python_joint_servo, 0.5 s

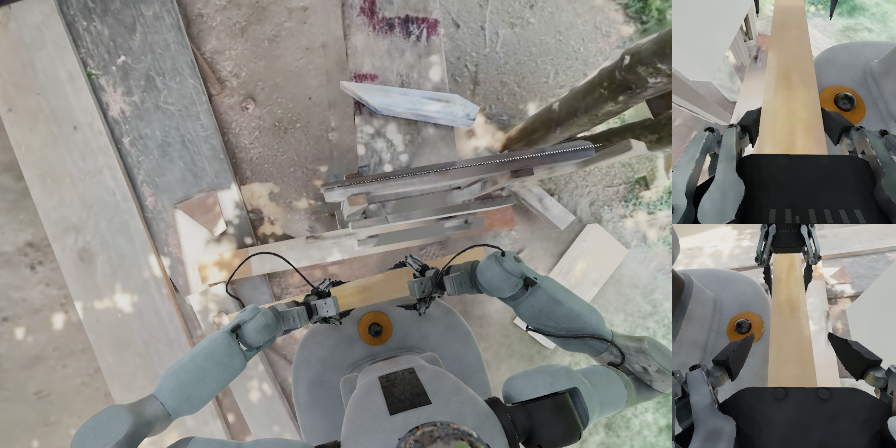R joints -78 34 18 132 7 -27 -57, 218 -63 338, 3 71 -70, 100 -4 0, 92. L joints -5 -19 83 -121 -35 3 21, 222 47 285, -1 -76 -65, -100 1 0, 68. Camera 349 51 1524, 5 -1 -100, -26 -97 0
right.servo_j([-1.362, 0.592, 0.322, 2.309, 0.122, -0.469, -0.994])
right.gripper.move(0.092)
left.servo_j([-0.080, -0.338, 1.455, -2.114, -0.620, 0.051, 0.368])
left.gripper.move(0.068)

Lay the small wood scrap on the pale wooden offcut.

right.servo_j([-1.283, 0.628, 0.241, 2.308, 0.087, -0.526, -1.008])
left.servo_j([-0.073, -0.410, 1.443, -2.127, -0.639, 0.109, 0.316])
left.gripper.move(0.028)
